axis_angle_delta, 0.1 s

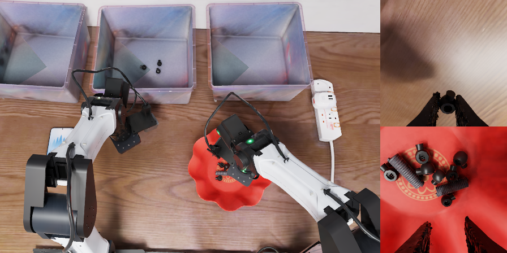R 255 -114 65, 9 -11 -99, 83 -54 13, 31. L 332 218 49, 4 -6 -100, -84 -54 0, 14. Camera 57 45 914, 35 0 -94, 2 -100 1

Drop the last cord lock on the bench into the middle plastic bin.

right gripper: 3.2
left position: 0.5 0.1 1.1; rotation: 0.14 -0.97 0.17 2.3; gripper: 0.0
